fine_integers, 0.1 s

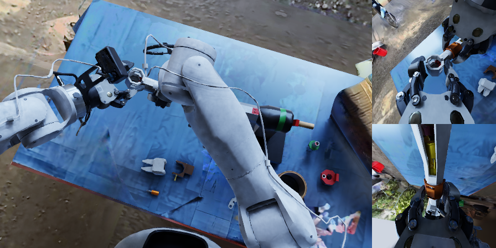R 531 99 168, 24 30 -92, -97 14 -21, 44. L 532 165 207, 68 -59 -44, -72 -64 -26, 44. Camera 232 -15 857, 30 5 -95, 17 -98 0
53128,9873,16843,-18426,20452,818,4444,53182,16503,20723,21773,-12055,15256,4392

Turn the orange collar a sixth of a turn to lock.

53491,9834,17070,-19289,20944,2317,0,52967,16055,20645,21673,-12124,15192,0
